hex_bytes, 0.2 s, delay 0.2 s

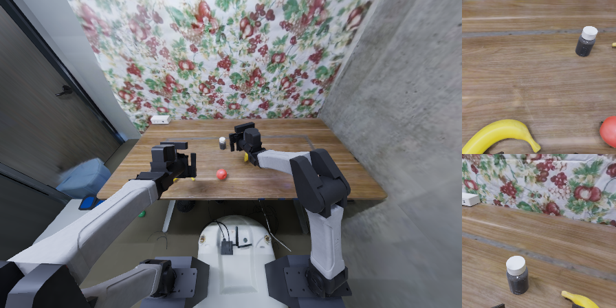R 26 491 559, -39 23 89, 92 1 40, 74. L -210 483 359, 4 58 81, 100 0 -5, 74. Camera 618, -1 72 69, 100 1 0

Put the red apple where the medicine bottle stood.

7FE7FD80B800800800010800800800800800800018
